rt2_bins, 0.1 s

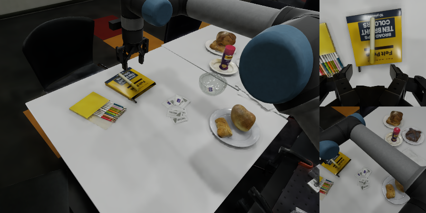R 860 175 136, -1 0 -100, 14 -99 0, 70. Camera 253 530 608, 54 -46 -71, -59 -81 7

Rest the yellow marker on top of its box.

0 128 128 128 128 128 128 0
